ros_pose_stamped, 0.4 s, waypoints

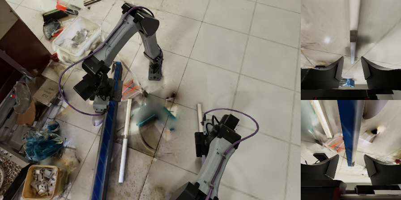R 210 -194 104, 0 0 -100, 100 -1 0, 83. L -238 87 65, 0 1 -100, -100 -3 0, 58. Camera 1 162 886, 2 -37 -93, -100 -5 0
right_pose: {position: {x: 0.2100, y: -0.1943, z: 0.1039}, orientation: {x: 0.711, y: 0.703, z: -0.001, w: 0.000}}
right_gripper: {position: 0.0834}
left_pose: {position: {x: -0.2384, y: 0.0869, z: 0.0652}, orientation: {x: -0.718, y: 0.696, z: 0.003, w: 0.003}}
left_gripper: {position: 0.0576}

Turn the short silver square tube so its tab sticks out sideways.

right_pose: {position: {x: 0.2099, y: -0.1942, z: 0.1039}, orientation: {x: 0.711, y: 0.703, z: -0.001, w: 0.000}}
right_gripper: {position: 0.0843}
left_pose: {position: {x: -0.2404, y: 0.0905, z: 0.0249}, orientation: {x: -0.718, y: 0.696, z: 0.003, w: 0.004}}
left_gripper: {position: 0.0564}
